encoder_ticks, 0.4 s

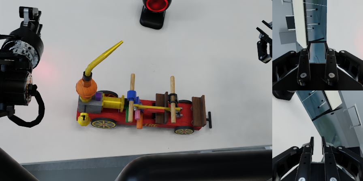R joints 79 -62 -21 109 53 -18 30, 479 -305 242, 88 7 -47, 45 -47 76, 19. L joints -104 50 54 -110 -45 20 -35, 479 290 244, 88 -11 -46, -46 2 -89, 31. Camera 3 197 883, 41 -18 -89, -9 -98 16
2942,1341,1807,3288,2655,1840,2391,19,870,2622,2667,794,1537,2273,1647,31

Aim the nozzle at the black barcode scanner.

2942,1341,1807,3288,2655,1840,2391,21,878,2835,2643,708,1593,2047,1697,33
